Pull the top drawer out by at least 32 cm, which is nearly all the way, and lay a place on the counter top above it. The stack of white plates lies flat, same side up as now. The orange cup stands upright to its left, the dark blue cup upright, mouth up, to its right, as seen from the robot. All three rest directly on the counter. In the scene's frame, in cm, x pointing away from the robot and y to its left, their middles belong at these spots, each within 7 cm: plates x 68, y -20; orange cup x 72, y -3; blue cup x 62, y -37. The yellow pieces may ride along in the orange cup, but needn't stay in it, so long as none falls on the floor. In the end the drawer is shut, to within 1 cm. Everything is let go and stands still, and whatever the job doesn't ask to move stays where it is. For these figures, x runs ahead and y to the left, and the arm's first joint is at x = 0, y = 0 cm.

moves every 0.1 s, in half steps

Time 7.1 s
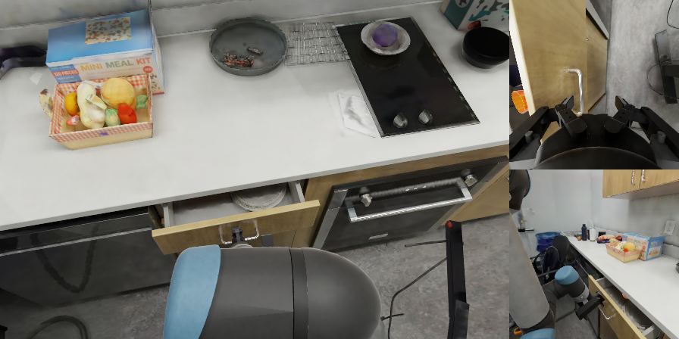C560 R490754333493591541517541410085

R498464501491500498500
R498464501491500498500
R499462502491500498500
R499462502491500497500
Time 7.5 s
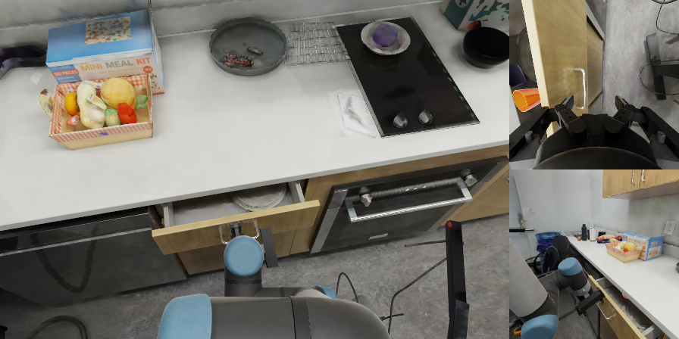C560 R490748332494594534517535408085

R497462503493500498500
R496464501493500498500
R497464503493500498500
R497464503491500498500
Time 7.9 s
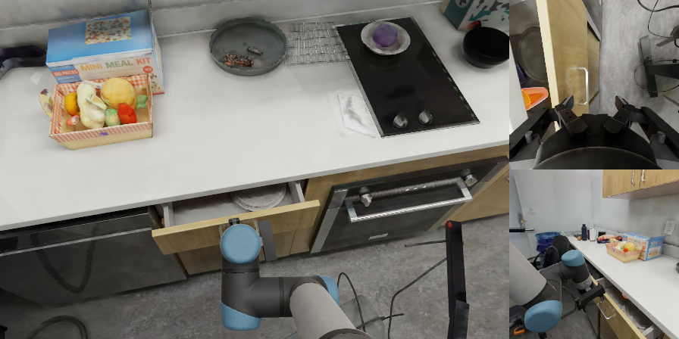C560 R490742332495596529518529406085

R499462502491500498500
R498462501493500498500
R495464506493500498500
R493468512491500497500
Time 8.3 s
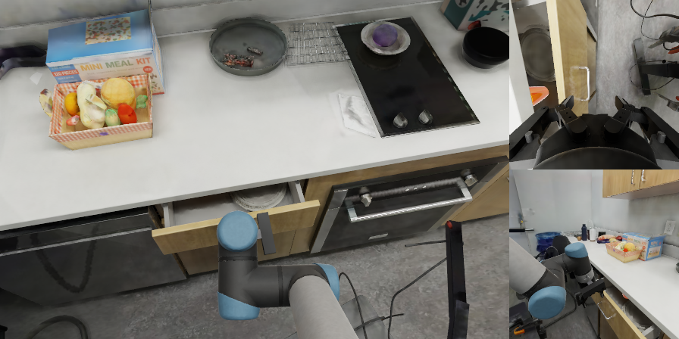C560 R489737332496597523518523404085

R492476523489500497500
R490484530491500497500
R489490533491500498500
R488490531491500498500
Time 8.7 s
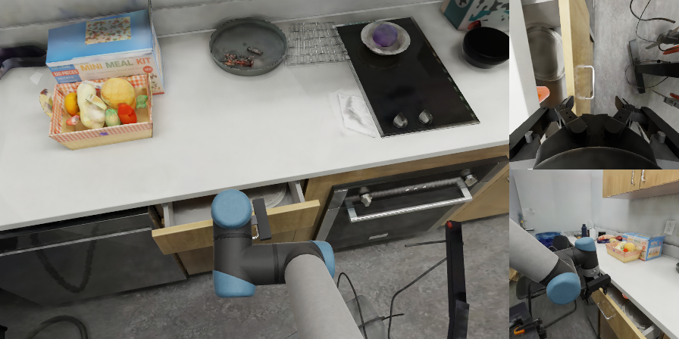C560 R487734336497599516518516403085

R490492530491500498500
R491494532493500498500
R489496533491500498500
R488498531491500498500
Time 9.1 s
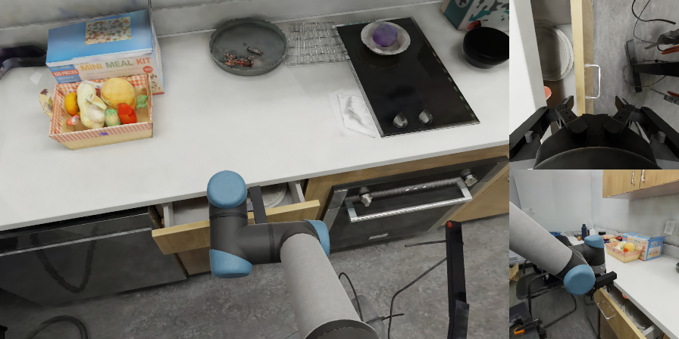C560 R486734342498599511518511402085

R492510521491500498500
R496520514493500498500
R498528507
R499528504496500499500
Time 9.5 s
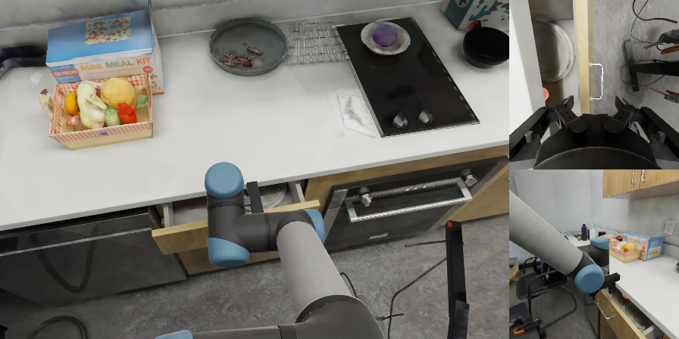C560 R485737344499600506518506402085

R502524493
R503516482
R504506478
R504500478
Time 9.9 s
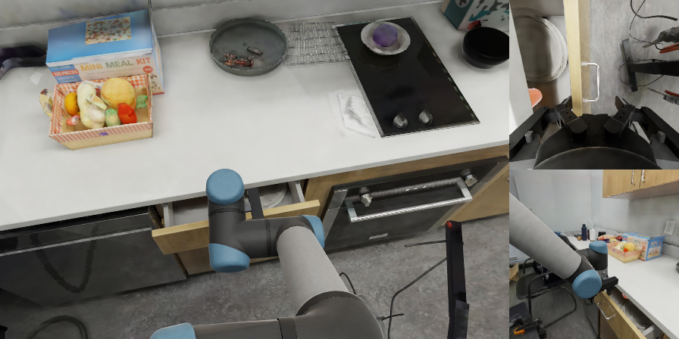C560 R485741341499600505518505402085

R505496480
R506496477
R507496475
R509496472499500498500
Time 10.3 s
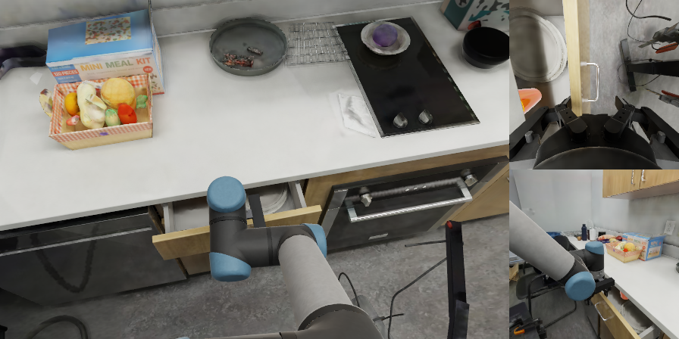C560 R486741336499600505518505402085

R508496471
R507496469
R505496467
R507496469498500501500
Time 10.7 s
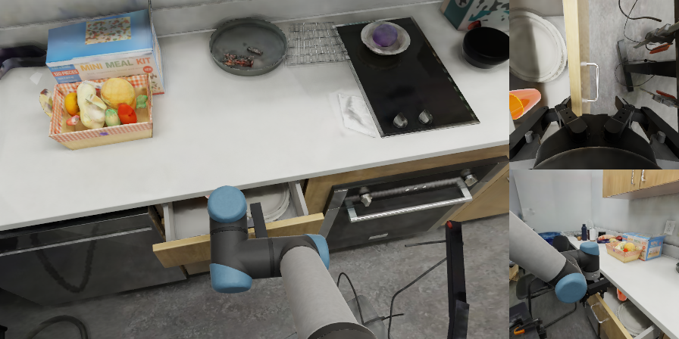C560 R487741330500600504518504402085

R508496471
R508496471
R506496471
R506496469
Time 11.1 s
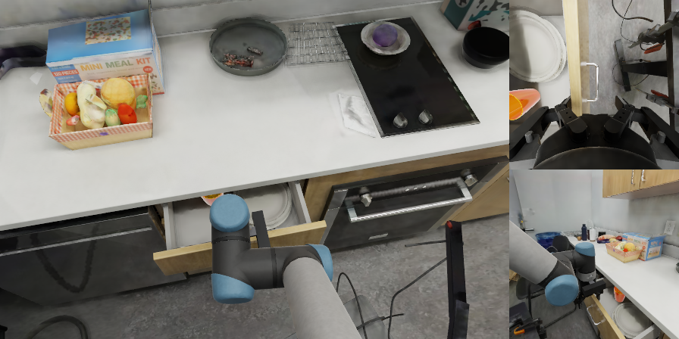C560 R488740325500600503518503402085

R507496469498500499500
R507496469
R508496471
R507496469
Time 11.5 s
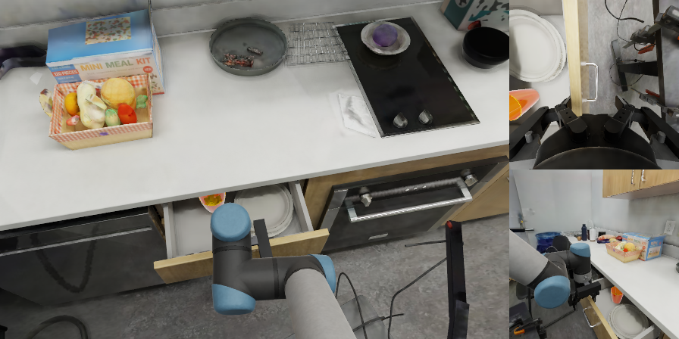C560 R489740319500600502518502402085

R507496469
R508496471
R508498471
R508496471498500501500
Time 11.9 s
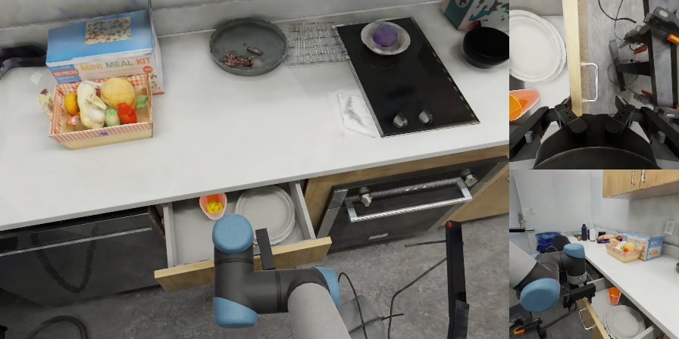C560 R490740313500600501518501402085

R507496469
R507496469
R507498469
R507498469499500498500
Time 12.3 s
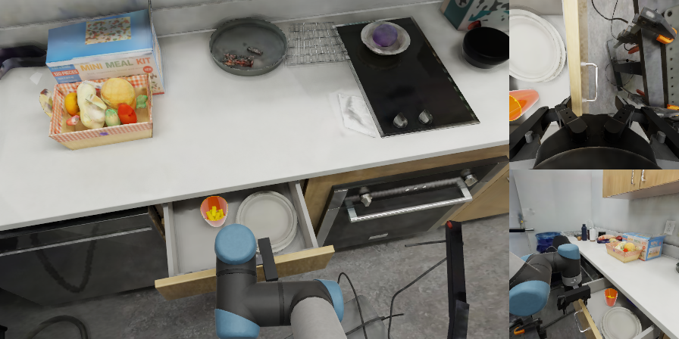C560 R491740307500600501519501402085

R507498469
R506498469
R506498469498500501500
R507498469
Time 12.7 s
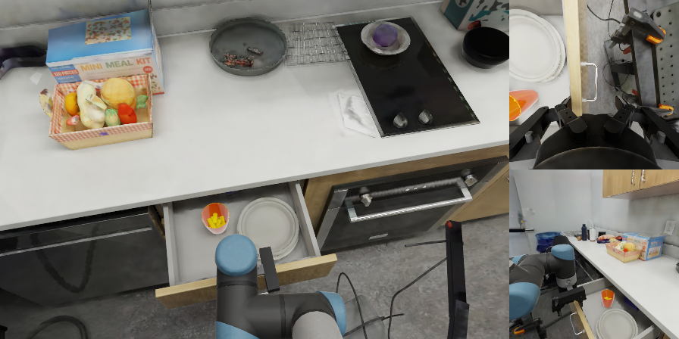C560 R492740302500600500519500402085

R507498467
R507498467498500499500
R507498467
R507498469
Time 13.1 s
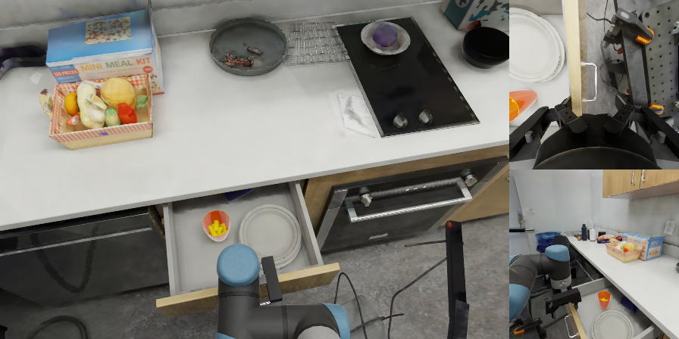C560 R493740297501600498519498402085

R507498467
R507498469
R507498473
R507498475498500499500
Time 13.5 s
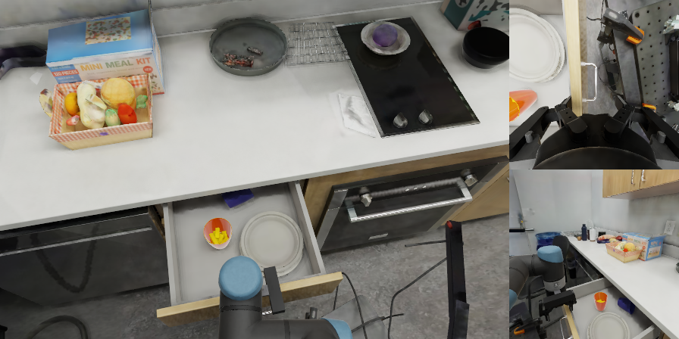C560 R494739291501600498519498402085

R506498477
R506500477
R505500480
R505500482
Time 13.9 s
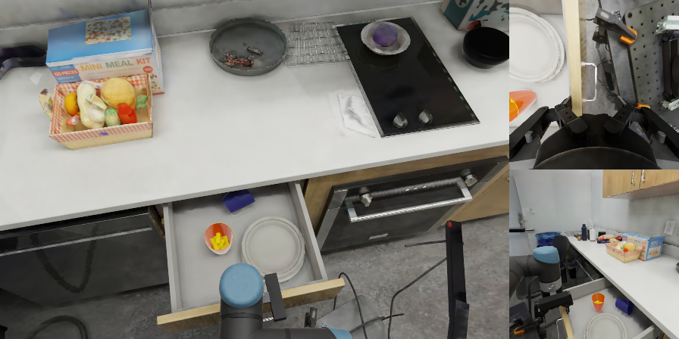C560 R495739287501600497519497402085

R506498484
R506498484
R503488491
R502478499
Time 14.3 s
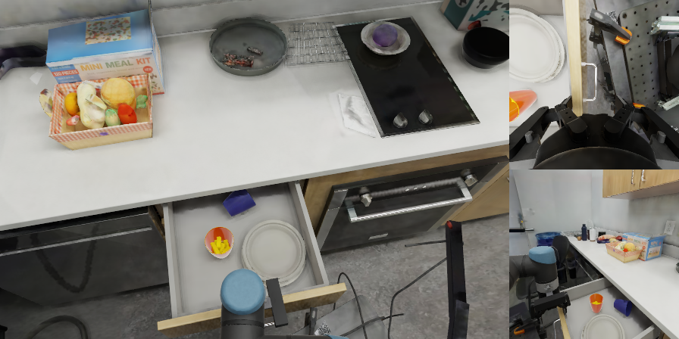C560 R496738284501600497519497402085

R501470504
R501466502
R501464502
R501468504
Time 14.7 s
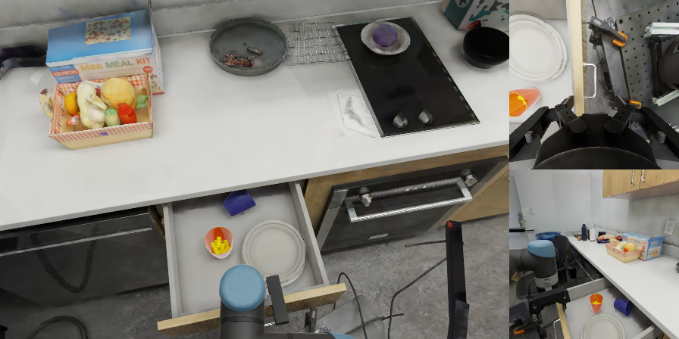C560 R496733284501600497519496402085

R501482504
R501492502
R501496502
R501496502
R501496502
R501496502
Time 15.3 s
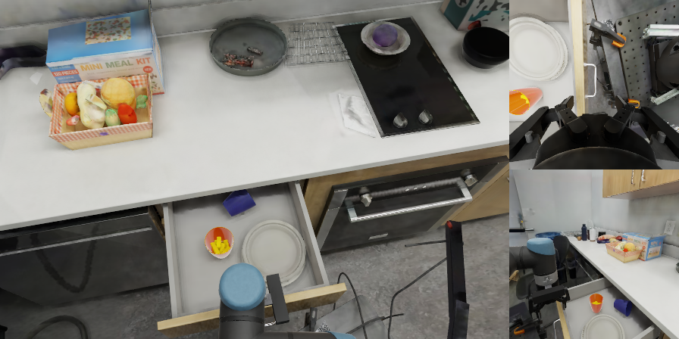C560 R496732284501600497519497402085

hold
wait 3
R499498511500502500500
R491496540504508499500
R480496581508518498500
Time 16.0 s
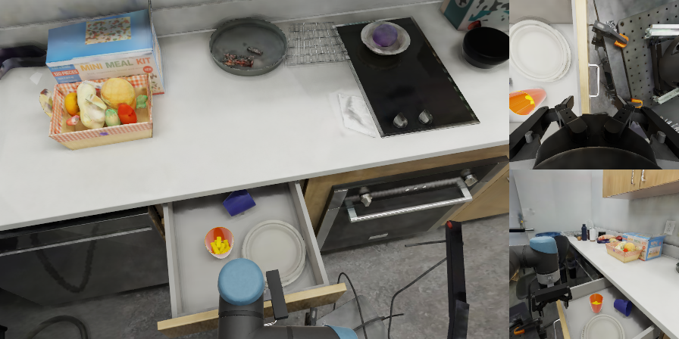C560 R495731289502600498516498401085

R465500616512524497500
R453512637514530498500
R439528645516530499500
R429542640515532502500
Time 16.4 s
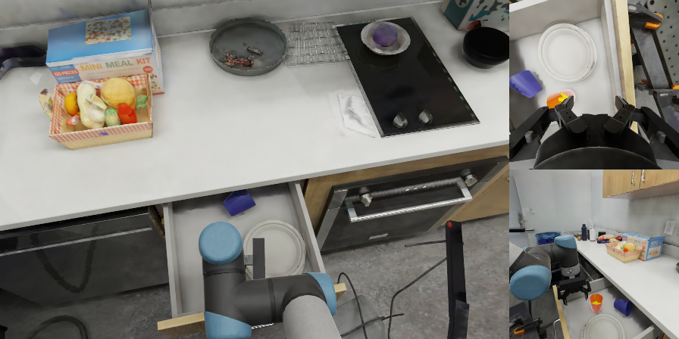C560 R486733314503600507497507400085

R426550624513528502500
R436550594511522503500
R457538559509514502500
R480518525504506501500
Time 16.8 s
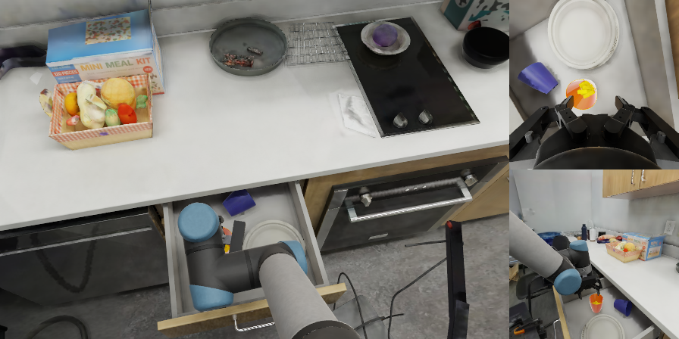C560 R475741329503599514484514402085

R495504506
hold
hold
hold
R499512498500500500460
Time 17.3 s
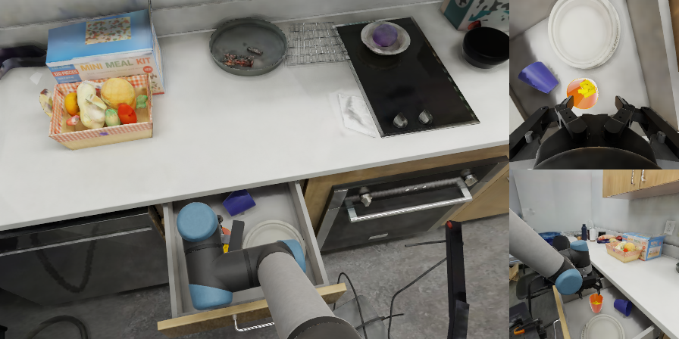C560 R475741330503599514484514402084

R497522497500500500460
R497530497498500501461
R499528496498500501476
R501520496498500501492
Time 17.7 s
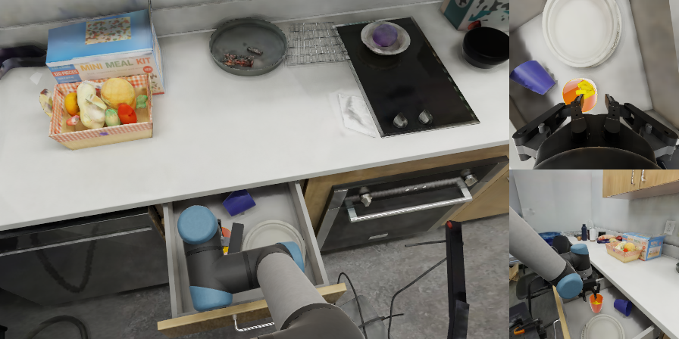C560 R474745330503599513484514402045

R501518498
R499518498
R501520498
R501518498
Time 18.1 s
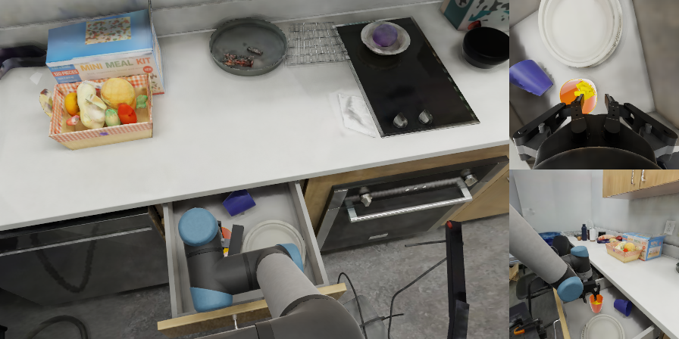C560 R474748330503599514484514402044

R501518498
R501516496
R501510496
R501504496
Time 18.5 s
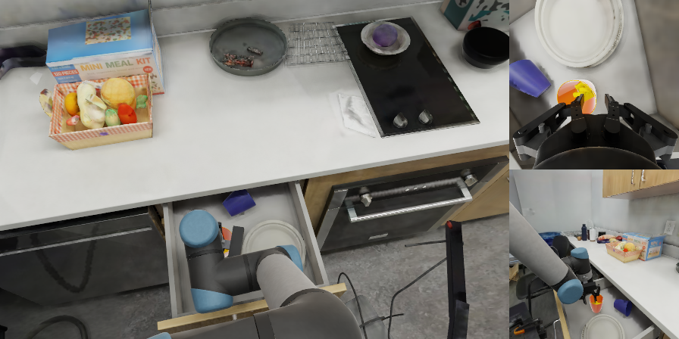C560 R474750330503599514484514402044

R501502498
hold
R501502498500500500460
R499504498500500500460
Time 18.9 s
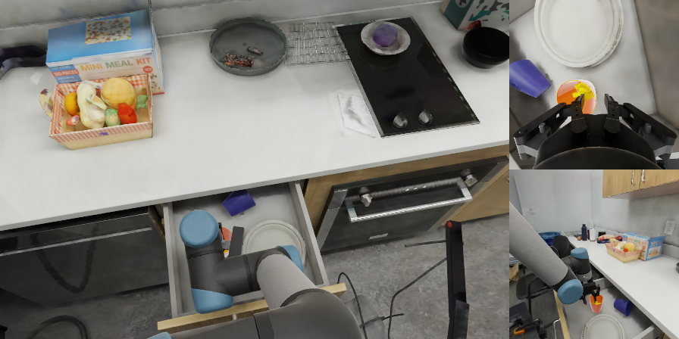C560 R475750330503599514484514402035

R499502498500500500460
R500502500500500500473
R500488500500500500489
R500476500500500500495
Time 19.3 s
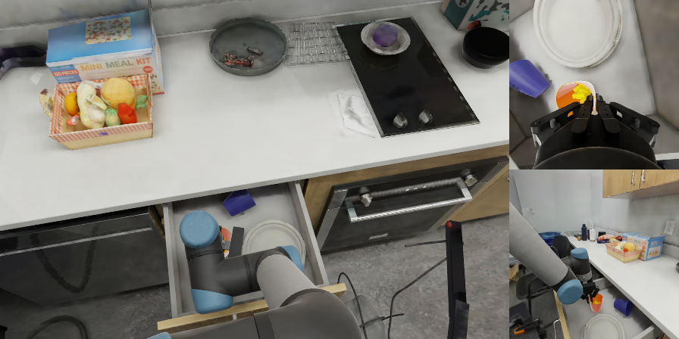C560 R475749329503599513484513402006

R500466500500500500495
R501468502502500499495
R499480504
R499490504
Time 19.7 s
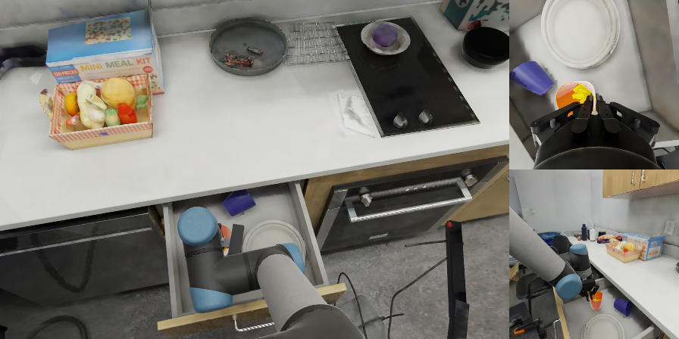C560 R475745329503599513484514402006

R499496502
R499496502
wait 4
R494490508500504500495
R481468527500510500495
R463436551500520500495
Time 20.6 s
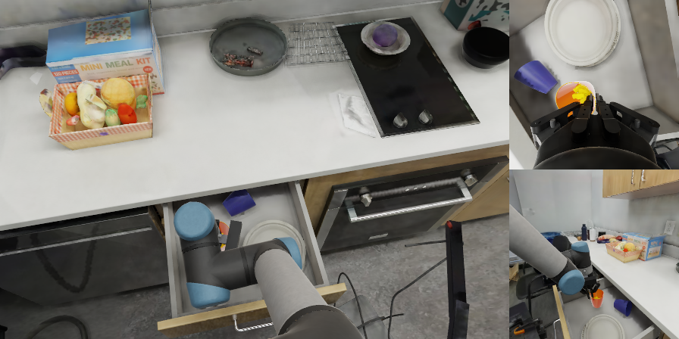C560 R473741332504599513480514403006

R446402566501528502495
R437376569501532502495
R434360559500534500495
R438362543500532500495
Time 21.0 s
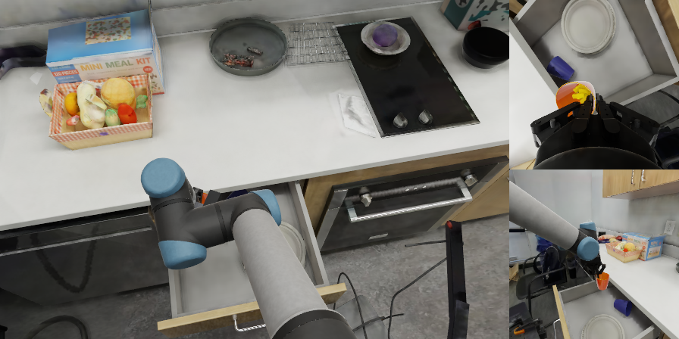C560 R461719343506599512461513409006

R449380525500526500495
R466420512502516499495
R485462505502508499495
R496490501
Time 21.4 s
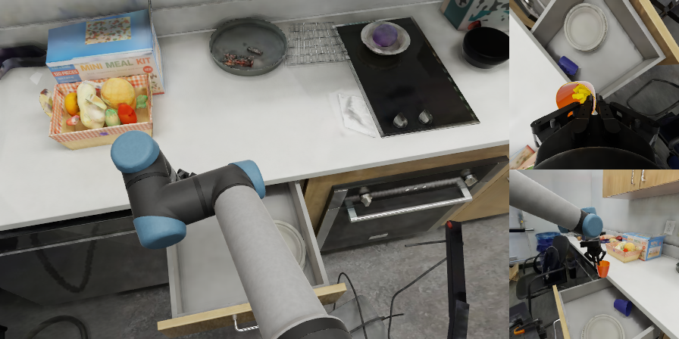C560 R456706346507599512452514413006

hold
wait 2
R498498513500504500495
R488494543498512501495
R477490584498526501495
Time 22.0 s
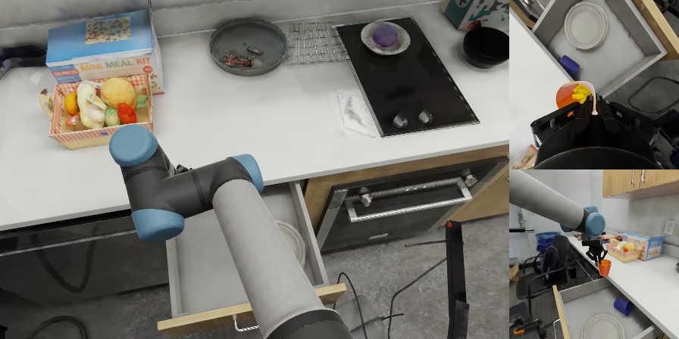C560 R455705348507599512450514415006

R467490620498536501495
R463498636500544500495
R463506638500544500495
R468512624499542498495
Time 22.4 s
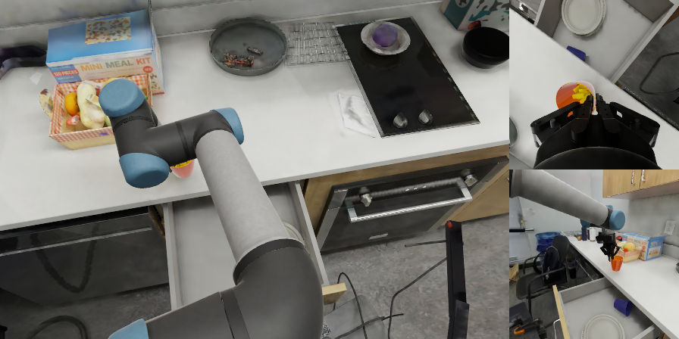C560 R447704374510599510428514432006

R474514602499534498495
R484514565499524498495
R494512529498510501495
R500508506
